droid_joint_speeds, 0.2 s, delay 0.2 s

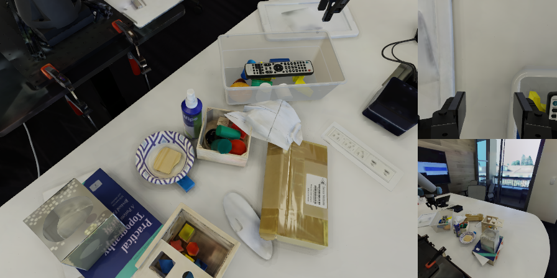R joints -144 -42 79 -127 -90 -11, 517 535 163, 0 1 -100, 72 -69 0, 40. Camera 716 -191 670, -30 34 -89, 74 67 1

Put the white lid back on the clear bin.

[-0.01, -0.01, 0.02, -0.01, 0.00, -0.01, 0.53]
